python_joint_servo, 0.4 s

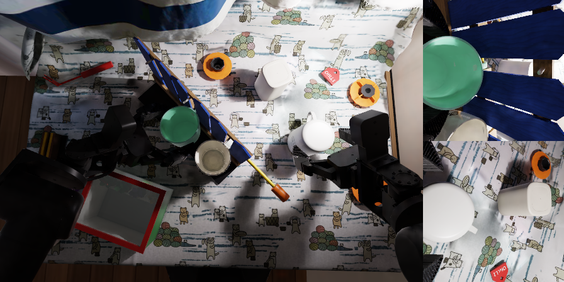R joints 40 -20 2 -135 -5 53 10, 258 -213 82, 52 21 -83, 37 -93 0, 105. L joints 28 26 -9 -111 -2 13 -41, 280 103 87, 39 -72 -58, -84 -53 9, 94. Camera 157 24 691, 15 2 -99, 2 -100 -1
right.servo_j([0.690, -0.352, 0.036, -2.361, -0.081, 0.933, 0.176])
right.gripper.move(0.105)
left.servo_j([0.497, 0.460, -0.152, -1.936, -0.040, 0.235, -0.716])
left.gripper.move(0.094)

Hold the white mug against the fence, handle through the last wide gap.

right.servo_j([0.662, -0.359, 0.056, -2.327, -0.100, 0.919, 0.155])
left.gripper.move(0.095)
